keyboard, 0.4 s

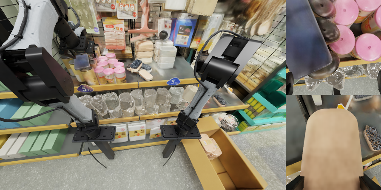R 471 381 572, 18 84 51, 97 -6 -23, 51. L -290 249 506, 0 88 47, 100 -2 3, 98. Camera 469, 2 72 69, 100 -2 0

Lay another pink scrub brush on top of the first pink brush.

R> d88 f66 s6 i5 q8 x41
